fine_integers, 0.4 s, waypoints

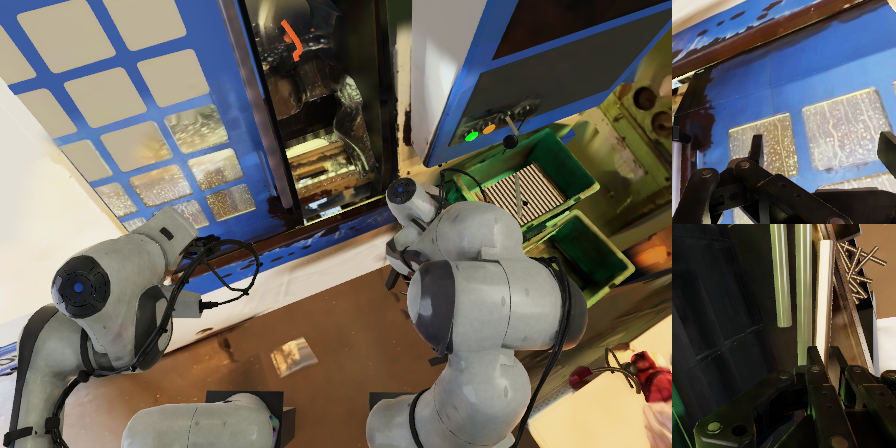R 492 -292 25, 3 -37 -93, -12 92 -37, 11. L 351 260 391, 49 0 -87, 2 100 1, 88. Camera 76 -40 1143, 38 2 -93, 1 -100 -1
49198,-29216,2546,-1891,30761,-5974,1121,35098,26011,39104,228,26280,44,8787

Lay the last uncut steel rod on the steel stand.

49071,-29166,2884,-1830,30726,-6003,0,35100,26009,39107,229,26279,45,8785
